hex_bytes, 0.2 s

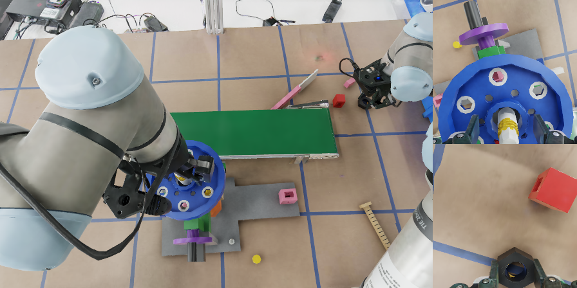R 448 791 492, 0 100 0, -35 0 94, 38. L -83 483 152, 10 99 0, -97 10 23, 61. Camera 807, -4 91 41, 100 5 0

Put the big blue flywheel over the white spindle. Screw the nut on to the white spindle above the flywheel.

800800800800800800FFF7F783F68C7FD8037D14DB
